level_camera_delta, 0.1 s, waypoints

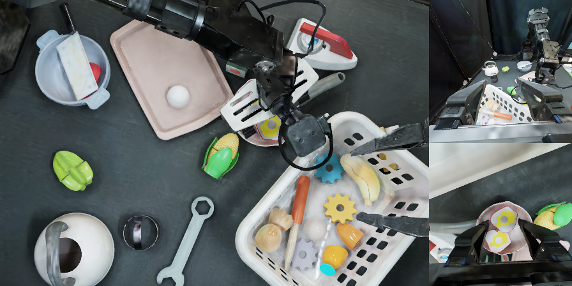R 91 739 150, 13 97 -22, -85 0 -53, 62. L 169 505 27, -99 10 -1, 0 8 100, 62. Camera 756, 0 99 15, 100 0 0

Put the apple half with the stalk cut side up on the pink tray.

R503496495499501498500 L500500500500500500500
